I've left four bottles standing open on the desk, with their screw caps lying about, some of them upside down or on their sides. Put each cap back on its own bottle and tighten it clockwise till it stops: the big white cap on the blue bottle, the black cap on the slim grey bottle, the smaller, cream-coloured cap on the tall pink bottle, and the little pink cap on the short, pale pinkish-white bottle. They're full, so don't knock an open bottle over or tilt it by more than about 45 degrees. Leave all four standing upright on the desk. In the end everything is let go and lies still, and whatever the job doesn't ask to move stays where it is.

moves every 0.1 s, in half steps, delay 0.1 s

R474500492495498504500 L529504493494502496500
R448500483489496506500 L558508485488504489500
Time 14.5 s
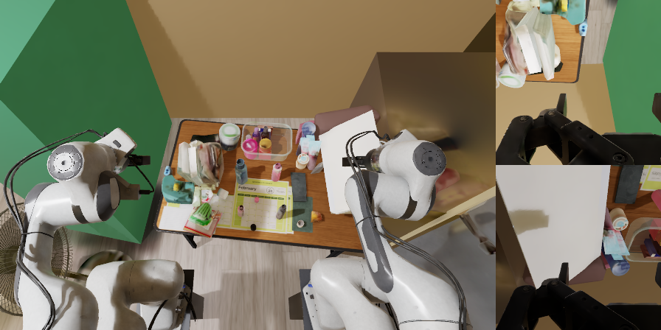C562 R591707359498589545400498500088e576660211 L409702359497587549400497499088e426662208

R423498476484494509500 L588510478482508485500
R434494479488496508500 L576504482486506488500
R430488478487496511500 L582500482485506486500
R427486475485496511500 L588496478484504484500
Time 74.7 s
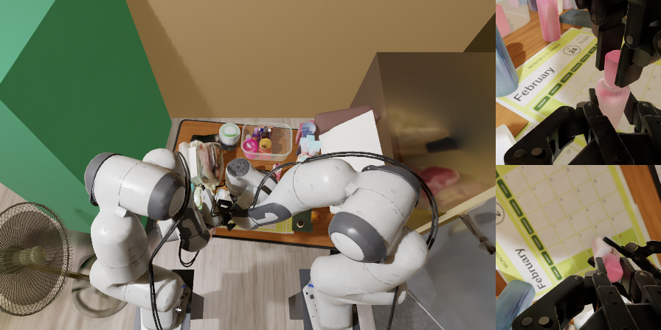C562 R495781348501600500445501416021e564637295 L497791349582541539542500409031e439646312

R503510497 L503502495
R503510497 L503502495
R503510497 L503502495
R503510497 L503502495
R503510497 L503502495
R503510497 L503502495
R503510497 L503502495
R503510497 L503502495
R503496497 L503502495
R503482497 L503502495
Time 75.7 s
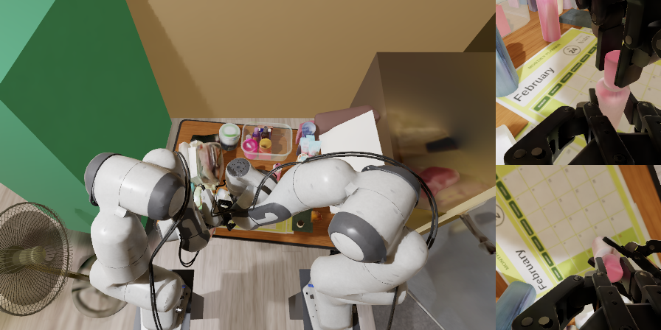C562 R495781348501600500444501417021e564637295 L497791349582541539542500409031e439646312

R503482497 L503502495
R504482499 L503502495
R504484499 L503502495
R504486499 L503502495
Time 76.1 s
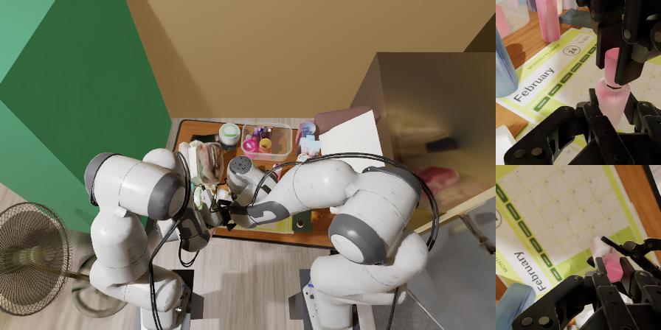C562 R495780347500600498442498418021e564637294 L497791349582541539542501409031e439646312

R504488499 L503502495
R504488499 L503502495
R504490499 L503502495
R504492499 L503502495
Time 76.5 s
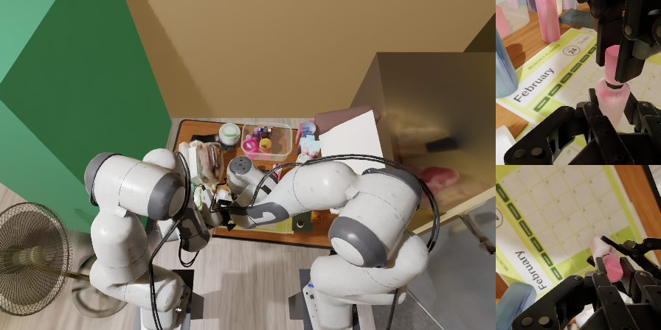C562 R495779347500600499443499418021e563637292 L497791349582541539542501409031e439646312

R502496499 L503502495
L501502496
L501502496
hold
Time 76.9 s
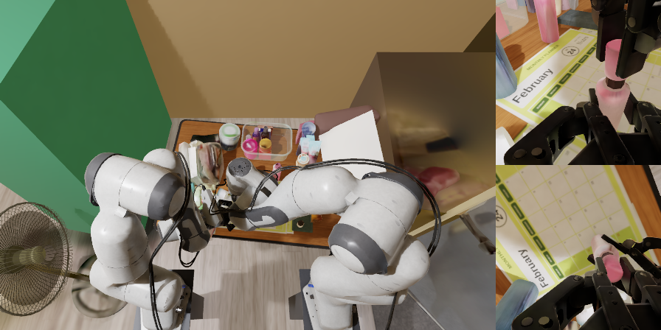C562 R496778347501600501443501418021e563636290 L497791349583541538542501409031e439646312

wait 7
R498506501
R498512501
R498518501
R498522501500502500490
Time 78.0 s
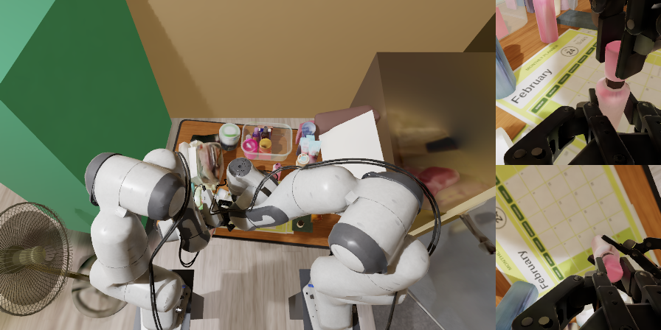C562 R496779347501600500443501418021e563636291 L498791348583541538541501409031e439646312

R497526503 L496502501
R495520504501504502490 L494502502
R495516504501506502490 L494502502
R495512504501524502490 L494502502
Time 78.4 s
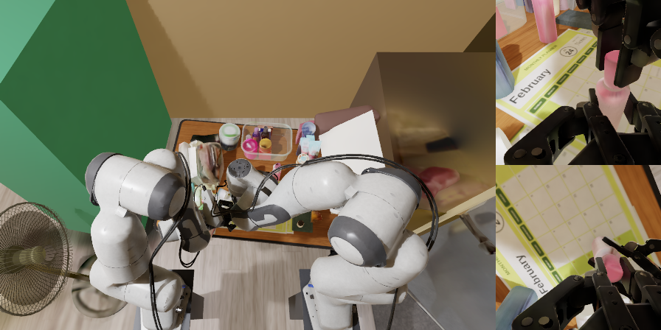C562 R496781347502600500441501419021e563637293 L498791348583541538541500409031e440646312

R495512504501540502490 L494502502
R495510504501554502490 L494502502
R495510504501560502490 L494502502
R495510504501562502490 L494502502
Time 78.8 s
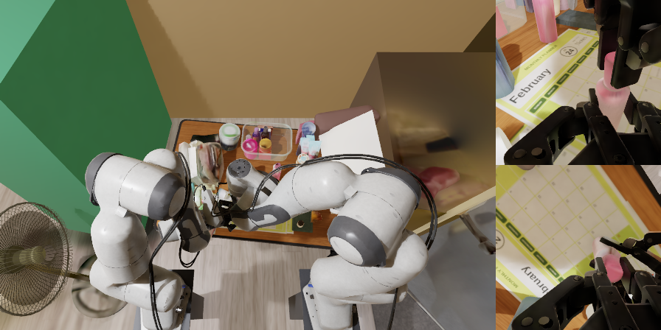C562 R496781347502600500424501435021e563637293 L498791348583541538542500409031e440646312

R497508503501564502490 L494502502
R497508503501564502490 L494502502
R497506503501566502490 L494502502
R497506503501566502490 L494502502
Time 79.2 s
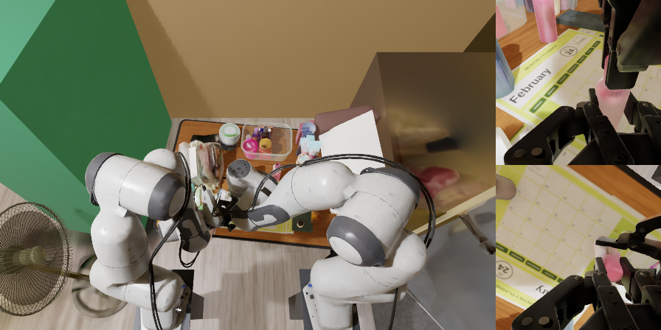C562 R496782347502600500407502462021e563637293 L498791348583541538542500409031e440646312

R497504503501566502490 L496502501
R497504503499548504490 L496502501
R497504503499530504490 L496502501
R497504503499516503490 L496502501
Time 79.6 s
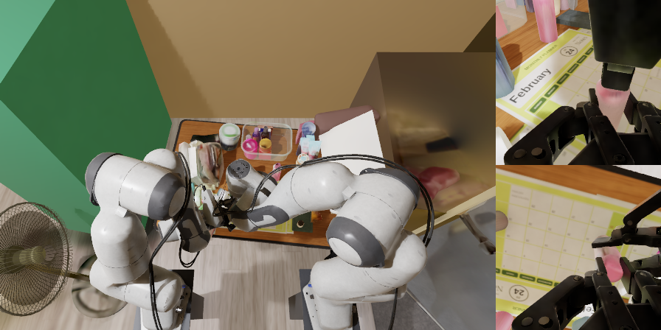C562 R496782347502600500401502487021e562637293 L498791348583541538542500409031e440646312

R497504503501508502490 L496502501
R497504503501506502490 L496502501
R497504503 L496502501
R497504503 L496502501
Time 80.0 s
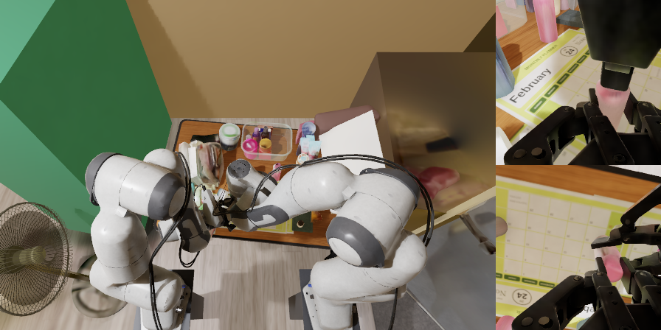C562 R496782347502600500401502490021e562637293 L498791348583541538542500409031e440646312

R497504503 L496502501
R497504503 L496502501
R497504503 L496502501
R497504503 L496502501
R497504503 L496502501
R497504503 L496502501
R497504503501528502490 L496502501
R497504503501552502490 L496502501
R497504503501572502490 L496502501
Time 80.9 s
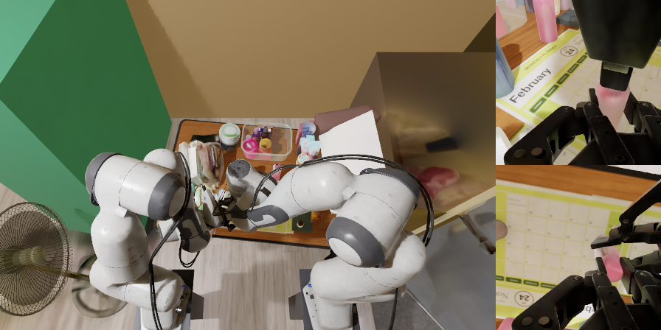C562 R496782347502600500400502499021e562637293 L498791348583541538542500409031e440646312

R497504503501580502490 L496502501
R497504503501584504490 L496502501
R497504503499586504490 L496502501
R497504503499586504490 L496502501
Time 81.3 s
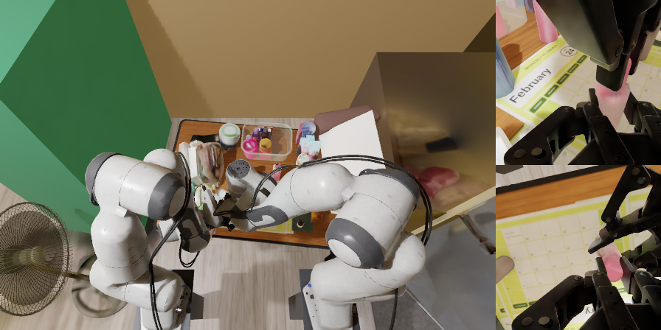C562 R496782347502600500408502539021e562637292 L498791348583541538542500409031e440646312

R497504503501588504490 L496502501
R497506503501564502490 L496502501
R497506503501540502490 L496502501
R499506503501520502490 L494502500
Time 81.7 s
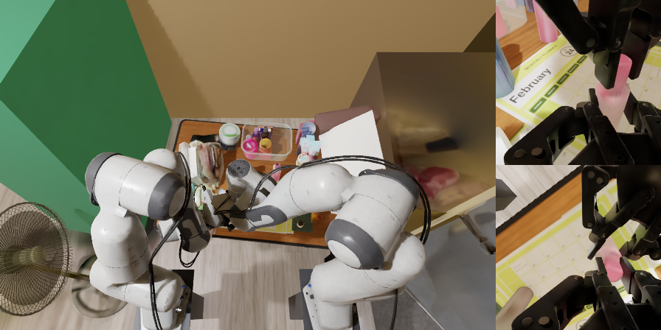C562 R496782347502600500425501566021e562637292 L498791348583541538542500409031e440646312

R499504503499512503490 L494502500
R499504503499510503490 L494502502
R499504503499508503490 L496502501
R499504503499508503490 L494502502
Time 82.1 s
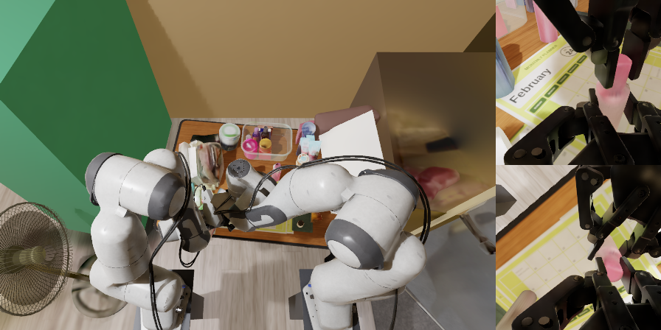C562 R496782347502600500427501568021e562637292 L498791348583541538542500409031e440646312

R499504503501506502490 L494502500
R499504503 L494502500
R499504503 L494502500
R499504503 L496502499
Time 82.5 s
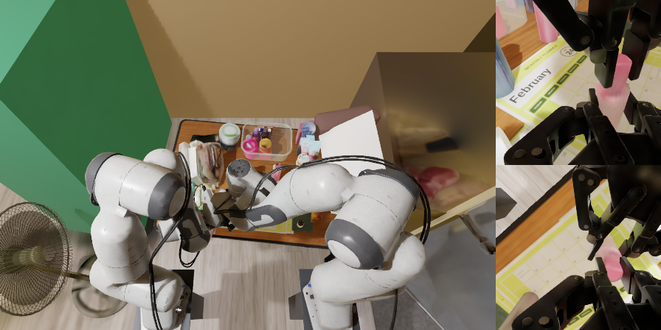C562 R496782347501600500429501570021e562637292 L498791348583541538542500409031e440646312

R499504503 L494502500
R499504503 L494502500
R499504503501526502490 L496502499
R499504503501552502490 L494502500
R499504503501572502490 L494502500
R496504501501582502490 L496502499
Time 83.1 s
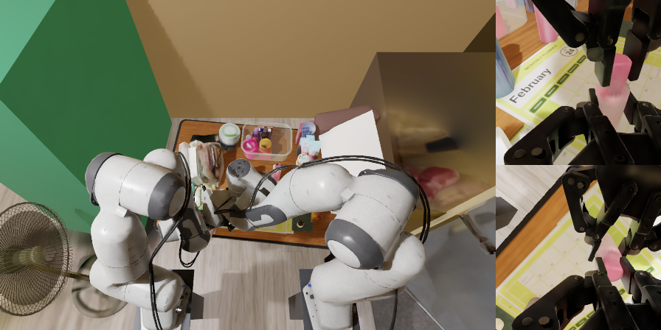C562 R496782347501600500443501582021e562637292 L498791348583541538542500409031e440646312

R496504501501560502490 L496502499
R496504499501536502490 L496502499
R496504499501518504490 L496502499
R494504500499508504490 L496502499
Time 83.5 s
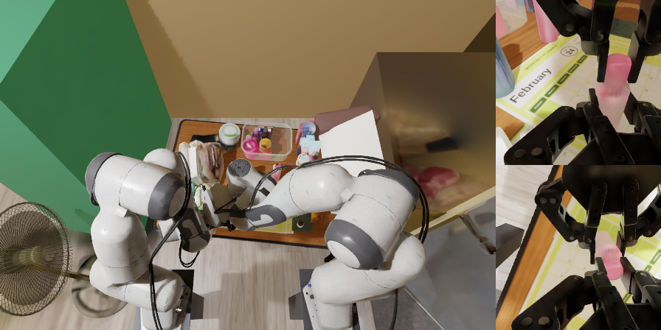C562 R497782347502600500464501593021e561637292 L498791348583541538542500409031e440646312

R494504500 L496502499
R494504500 L496502499
R494504500 L496502499
R494504500 L496502499
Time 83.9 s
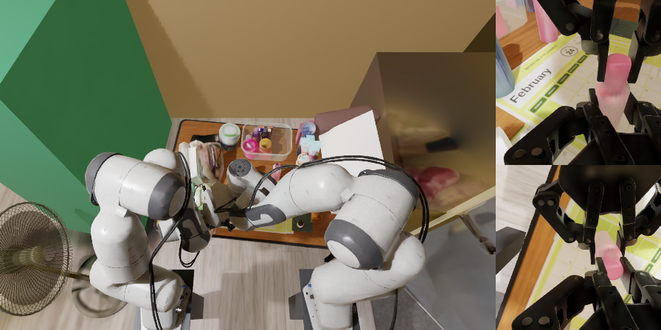C562 R497782347501600499467501594021e562637292 L498791348583541538542500409031e440646312

R494504500 L496502499
R494504500 L496502499
R494504500 L496502499
R494504500 L496502499
R494504500 L496502499
R494504500501500502522 L496502499
R494504500501500502522 L496502499
R494504500501500502522 L496502499
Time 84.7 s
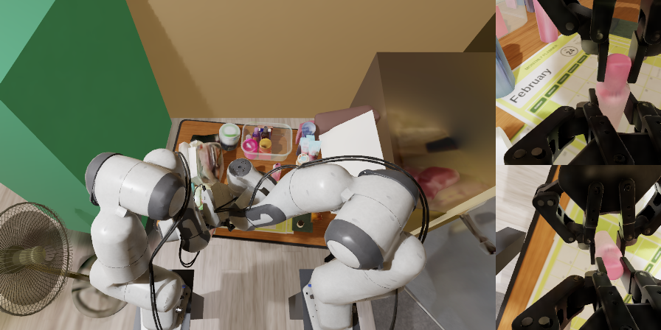C562 R497782348501600499468501595025e562637292 L498791348583541538542500409031e440646312

R494504494501498502513 L496502499
R494506487 L496502499
R496506487 L496502499
R498506488 L496502499
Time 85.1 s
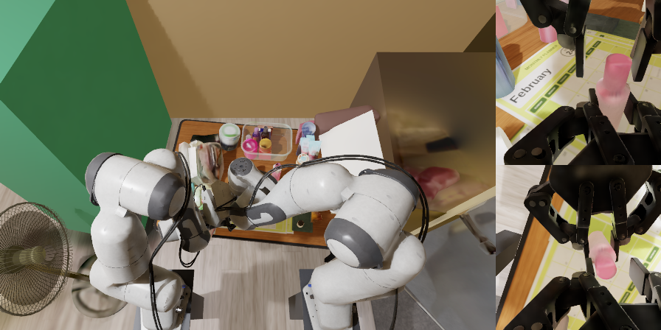C562 R496782348500600500468500595042e562637292 L498791348583541538542500409031e440646312

R499504492 L496502499
R502502493 L496502499
R503500497 L496502499
L496502499
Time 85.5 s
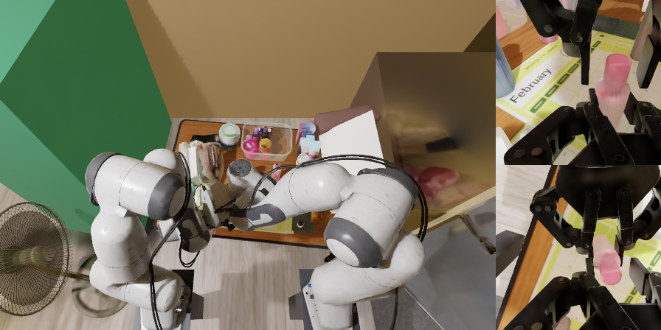C562 R495783347500600499467500595042e561637293 L498791348583541538542500409031e440646312

R503498501 L496502499
R503468503 L496502499499500503526
R503438503 L496502499499500503526
R503426503 L496502499499500503526
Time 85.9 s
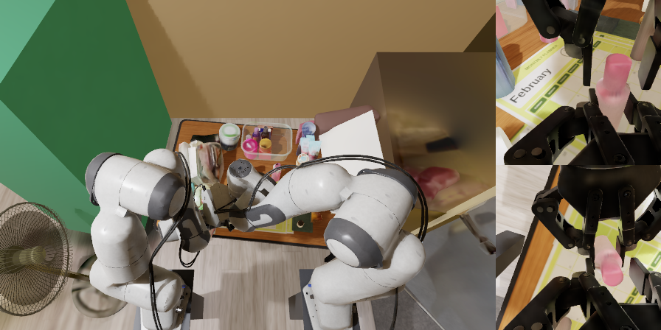C562 R495782347499600499468500595042e561637292 L498792348583542538542499409034e440646313

R509436501501450496500 L497496509502500499518
R511454501501402496500 L497488522504498499509
R510472497499372496500 L473474513
R508484493497362497500 L448462500
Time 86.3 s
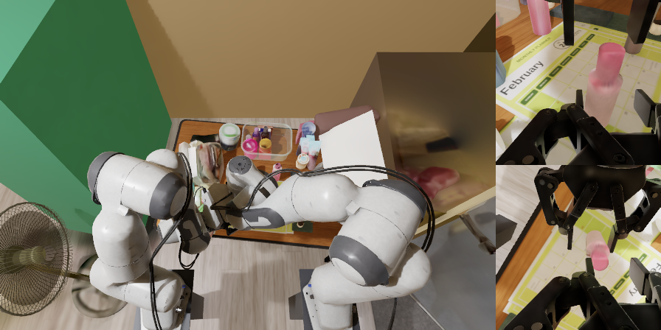C562 R495775348499600502437498578042e562635285 L497793346583543536541498409056e439646313

R508490493494390496500 L444460495
R508490493496384495500 L436446497505502509500
R509490495496372495500 L439434505509506520500
R518470505499384498514 L446424522510510532500
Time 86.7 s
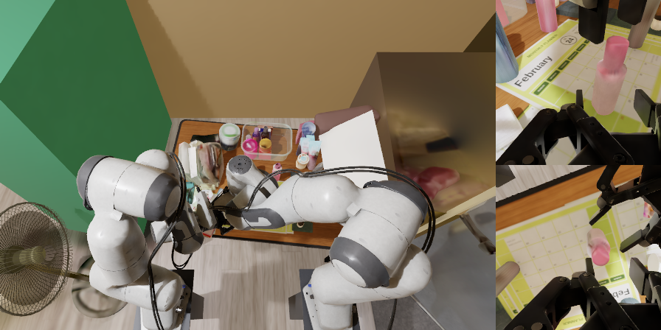C562 R495775347499600501404499527042e563635283 L489791346581547536539502408056e436642306

R529448518503406501514 L452412534512512538500
R538424528505434503512 L464414537512514536500
R546408531505450503500 L473420534510514532500
R551400528505458503500 L479430534509514529500
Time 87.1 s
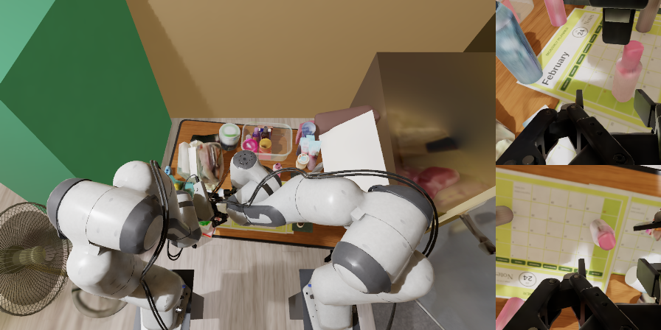C562 R498768352496600502401497486056e564634279 L482782351572561533531514406056e431636290

R540418514503470501500 L488450527505510522500
R538418513503472501500 L488458529505510522500
R538418513503472501500 L488462529503510522500
R540410519501472504500 L486462534502512527500
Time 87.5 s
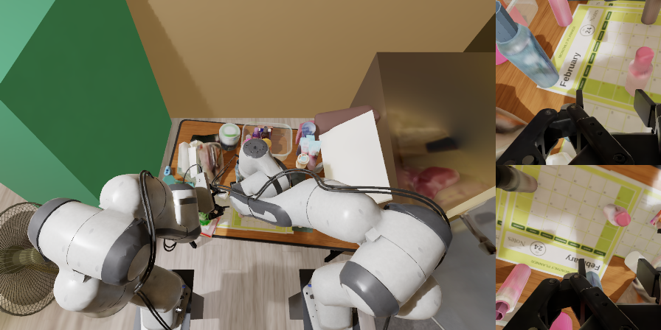C562 R503759356495600505404497473056e567634271 L480777355567567531524520405056e429633280

R534422514499476504500 L491466530502508520500
R531418517499476504500 L491466532502510520500
R531416517499474504500 L490470528501512523500
R532408521499470504500 L487470531502514525500
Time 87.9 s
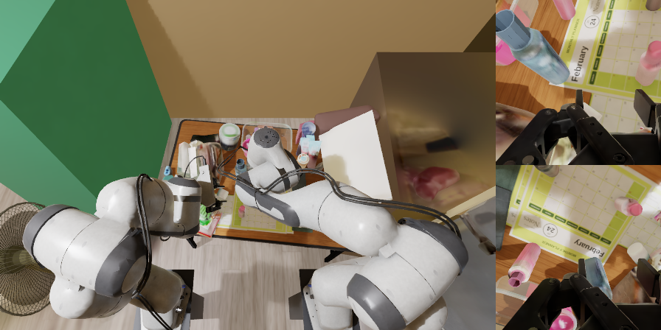C562 R509748361493600507408497461056e570634264 L477773359559576528514524404056e429633276

R526420517499474504500 L492474528500510521500
R526418517499472504500 L493476525501510523500
R526416517502466506500 L491482524500512525500
R527414519502464506500 L491482524500514527500
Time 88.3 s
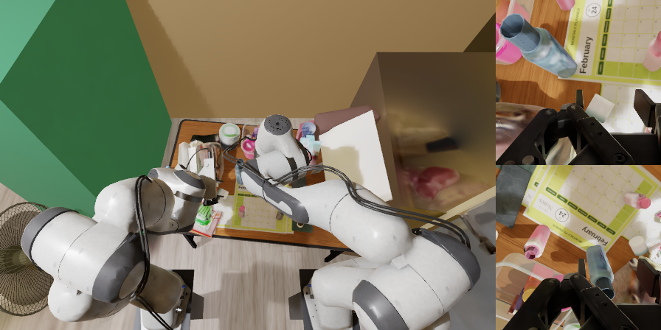C562 R513738366492599509413497451056e572634260 L475770363552582525505526404056e428633274

R524418517504456507500 L489488525500518532500
R521426514506450506500 L486496523499520536500
R512448505502462506500 L486510521498524539500
R504468494499476504500 L483524518496524541500
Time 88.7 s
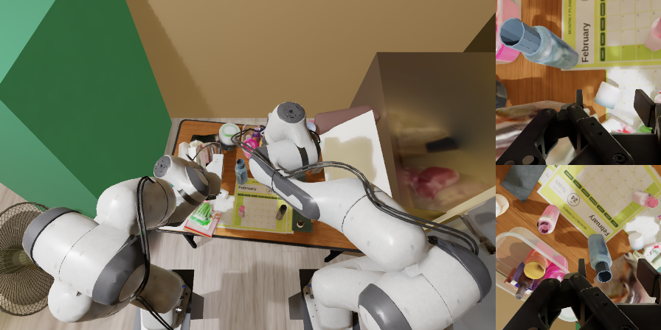C562 R517728370488599512424499435056e575634257 L474769366540590520489527404056e429633274

R499482490497486503500 L484544516493526542500
R496486489495492504500 L486560515490526541500
R496488489495494504500 L490576514488524540500
R499488490495494504500 L492582513488522533500
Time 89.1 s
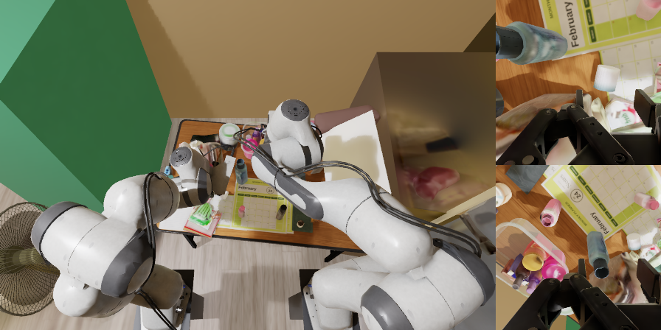C562 R518727370487598512429499430056e576634256 L472773367521597515469521407056e432634278

R499488492497496503500 L494576514488518527500
R499490496 L498568513489510518500
R499494496 L498558513492506513500
L497548511494502508500
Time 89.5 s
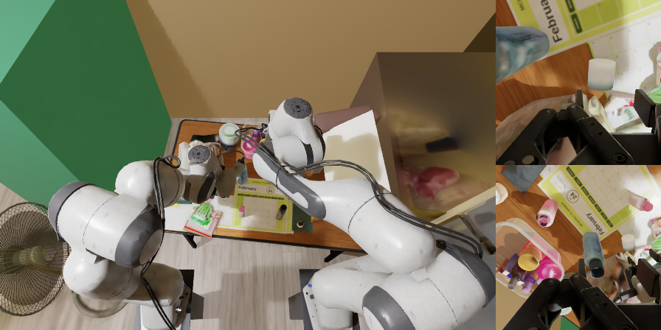C562 R518725369485598510430497429056e576634256 L471783368508599509456511411056e434636290

L495540510494500506500
L490534509496500506500
L489530510496498506500
L490530507496498506500
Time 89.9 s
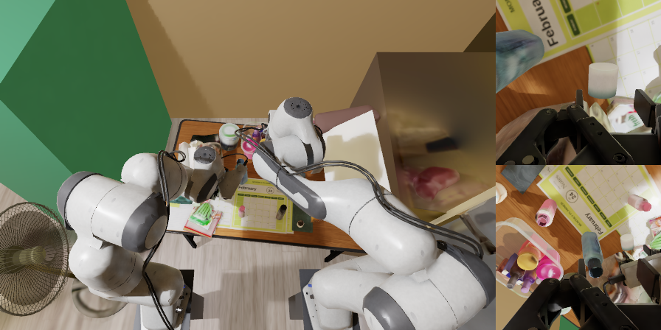C562 R517725369485598510430497429056e576634256 L472787369506600507453509412056e434638296

L492530507496498506500
L494526506497498505500
L494520506
L493516504
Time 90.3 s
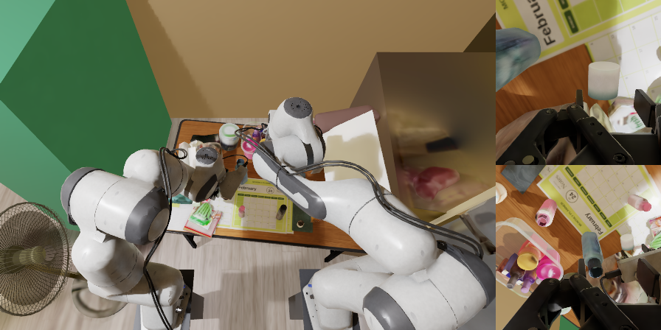C562 R517725369485598510430497429056e576634256 L472790369504600507452508412056e434639299

L493512504
L493510504
L493508504
L494508502
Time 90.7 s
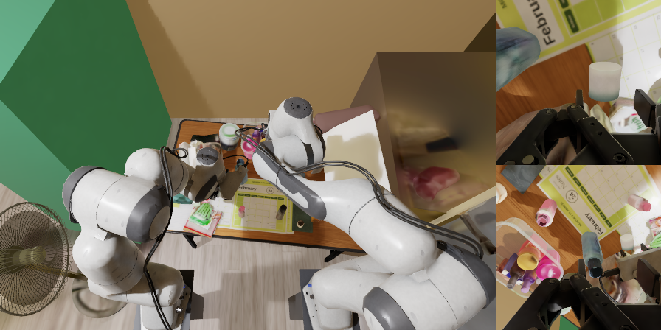C562 R517725369485598510430497429056e576634256 L471790369504600507453508412056e435639300

L496506501
L497504499
hold
hold
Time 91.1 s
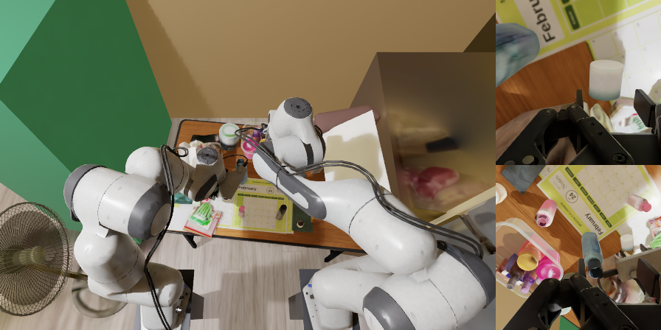C562 R517725369485598510430497429056e576634256 L471791370503600506454507412056e435639301

hold
hold
L497496499
L497496499
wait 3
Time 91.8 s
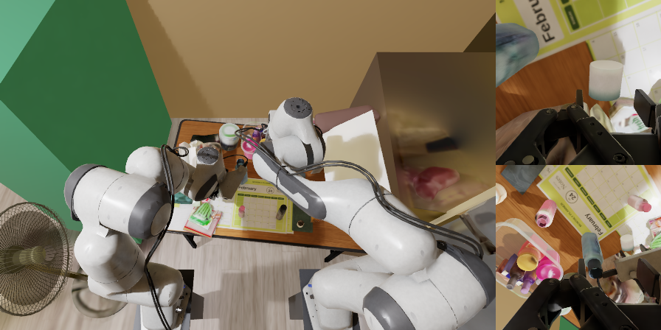C562 R518725369485598510430497429056e576634256 L471792370503600506454507412056e435640301

hold
L502506499
L504512501500502500500
L505524503
L505532503
L506536504
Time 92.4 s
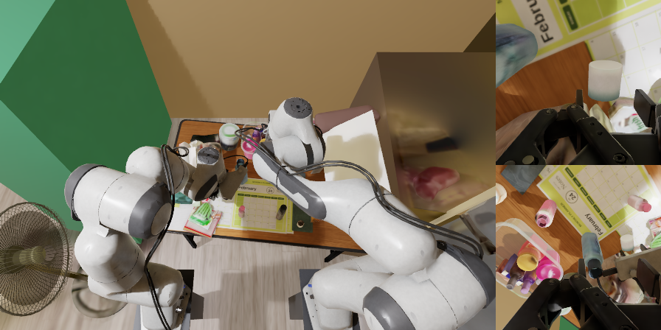C562 R518725369485598510430497429056e576634256 L471792369502600506453506412056e435640302

L508538506
L511536507
L511528507
L511526509
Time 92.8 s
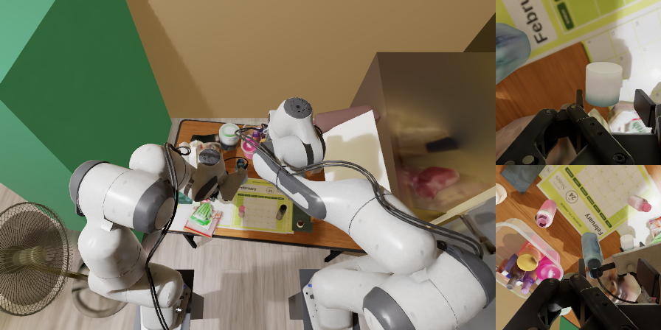C562 R518725369485598510430497429056e576634256 L470796369501600505453505412056e436641305

L509526510
L509524510
L509522508
L511518507
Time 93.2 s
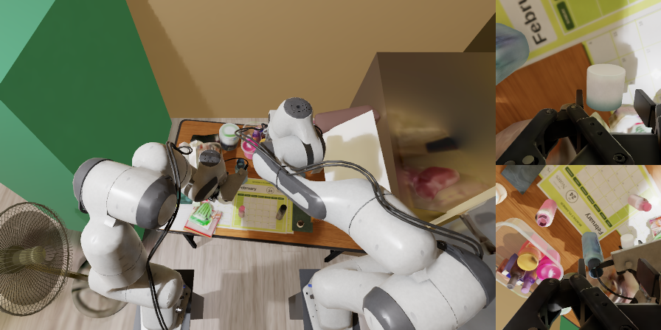C562 R517725369485598510430497429056e576634256 L470798369501600505453505412056e436642307

L511514507
L511512507
L508512506
L508512506
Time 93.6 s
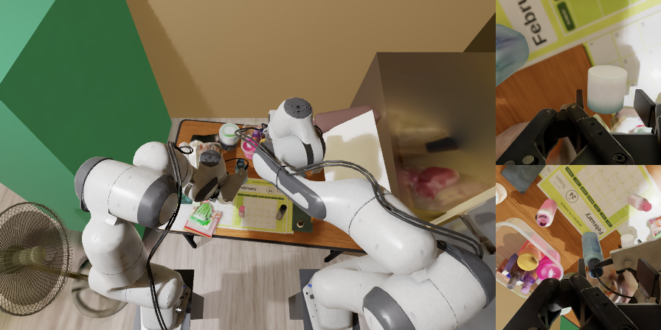C562 R517725369485598510430497429056e576634256 L471798370501600505453505412056e437643308

L506512504
L505508503499500498460
L503504501499500498460
L501500502500500500460
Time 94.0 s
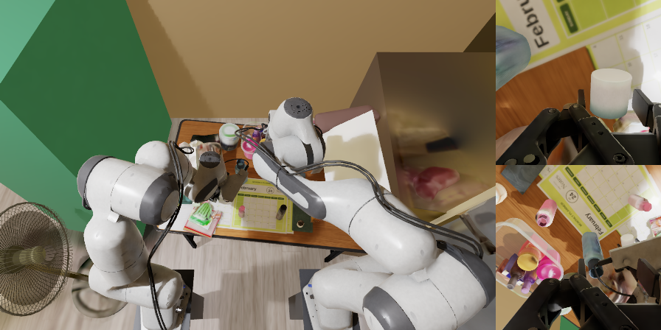C562 R517725369485598510430497429056e576634256 L472800370503600505453506412044e437644309

L501498502500500500460
L500498500500500500462
L499498498500500500462
L499498498500500500462
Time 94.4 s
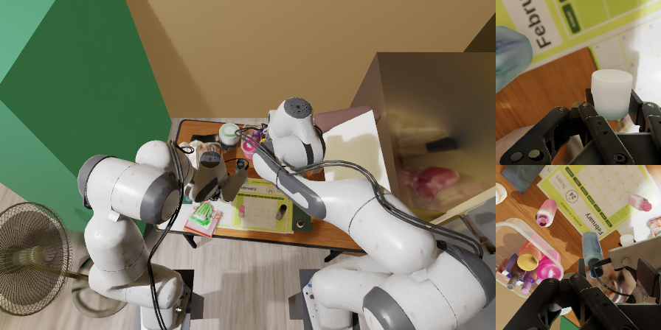C562 R517725369485598510430497429056e576634256 L472800370503600506453506412038e437643309

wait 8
L501468497
L504438499
L503428497
L511412494501498497490
L520406491502494493490
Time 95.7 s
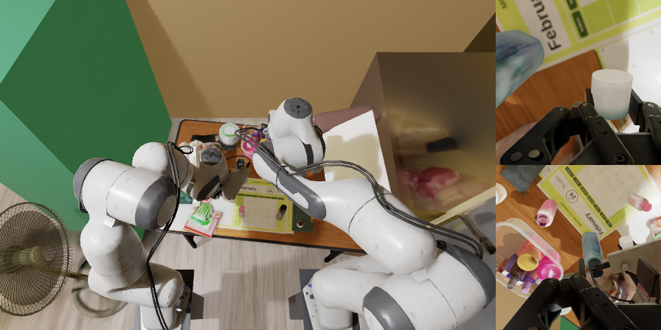C562 R517725369485598510430497429056e576634256 L474794372504600507454508411038e436642305

L525410486501494491490
L526410483502488487490
L528410483504480480490
L520422483504480480490
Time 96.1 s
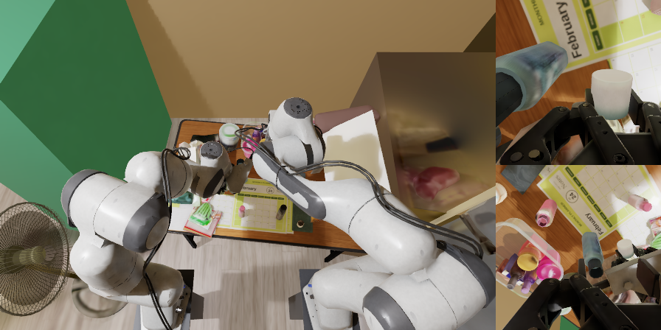C562 R517725369485598510430497429056e576634256 L481782372510599509461513409038e435637295

R518500517494504500500 L520420483504478480490
R536502535489508499500 L524418484503478478490
R548504545485508499500 L529418486503478478490
R544502553477514501500 L534414489503478476490
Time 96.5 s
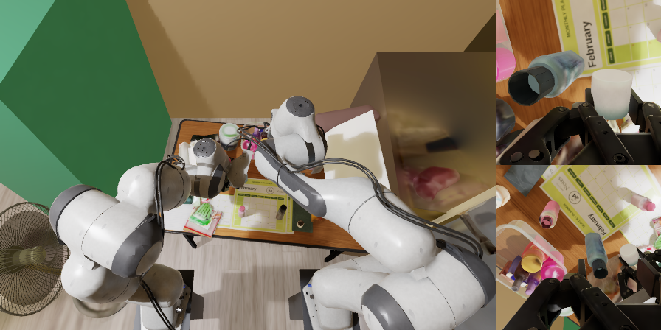C562 R520726371485598510428496431056e576634257 L485770373520597514475519405038e434635284

R537500555471520501500 L537412490502476474490
R525498551473518500500 L532422490500478475490
R500496546469522508500 L532420496499474471490
R477494541466524517500 L533418504497470465490
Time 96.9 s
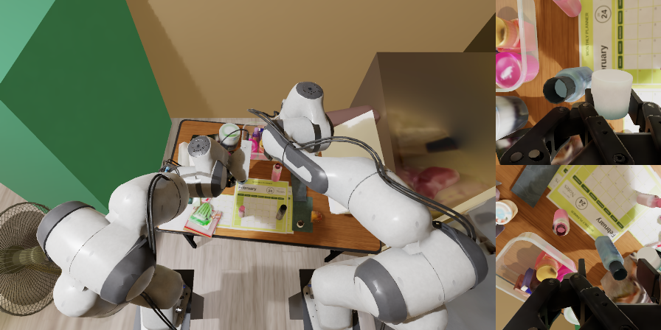C562 R526727378485599502422489439056e574633266 L491758374530593520491524403038e433633275

R455490529461524527500 L531422511497468459490
R442488523458522532500 L531426517497468457490
R425486516466514526500 L526442517497474459490
R411484512478508516500 L521456519498480463490
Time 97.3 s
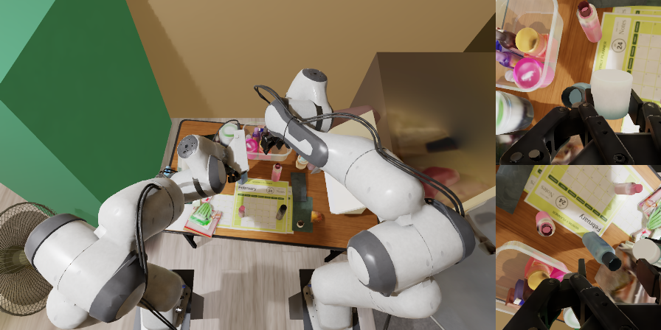C562 R520727383471595488417469453056e573633278 L496747376545585527515522404038e430633269

R406482507486502509500 L516470516500486466490
R415482498489500506500 L513478515502490474490
R426490492491498505500 L511482515503492476490
R443498491490500503500 L511482515503492476490
